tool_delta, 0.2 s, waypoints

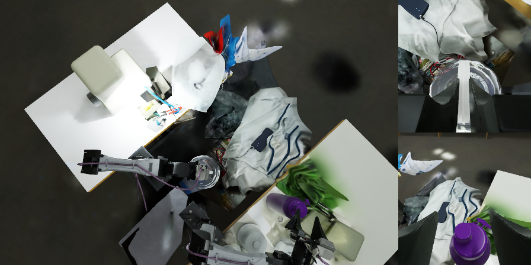R 372 878 -142, 40 7 91, 92 3 -40, 65. L 30 1136 11, 89 45 -7, -8 1 -100, 10. Camera 1256, 0 99 17, 100 0 0

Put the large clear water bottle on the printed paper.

R500501500500500500501 L501504502499500500490
